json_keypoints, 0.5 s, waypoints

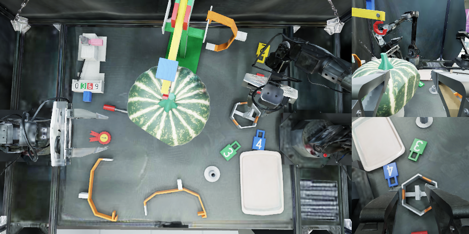R 82 -253 138, -68 15 -71, 38 91 -17, 34. L 10 172 295, 2 -100 1, -100 -2 2, 63. Camera 0 -2 853, 9 0 -100, 1 -100 0
{"right": {"points": [163.9, -271.7, 223.4, 71.4, -278.0, 142.5, 92.2, -228.6, 133.2]}, "left": {"points": [8.1, 291.7, 294.8, -31.1, 171.0, 296.1, 51.5, 172.5, 294.8]}}

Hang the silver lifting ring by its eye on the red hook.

{"right": {"points": [207.2, -303.9, 143.1, 99.2, -289.5, 85.7, 120.4, -238.1, 85.6]}, "left": {"points": [8.1, 291.7, 294.8, -31.0, 171.0, 296.4, 51.5, 172.4, 295.1]}}
